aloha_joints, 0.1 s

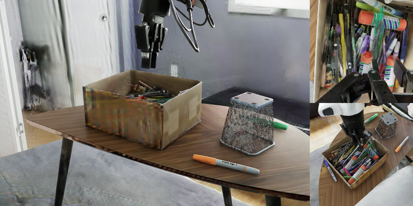R joints 0 22 1 -80 11 103 -10, 681 69 163, 0 19 -98, -17 97 18, 29. Camera 179 780 381, 53 -78 -35, -83 -56 0
[0.007, 0.382, 0.025, -1.396, 0.188, 1.800, -0.169, 0.33]

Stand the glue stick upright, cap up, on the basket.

[0.004, 0.490, 0.044, -1.224, 0.228, 1.720, -0.148, 0.34]
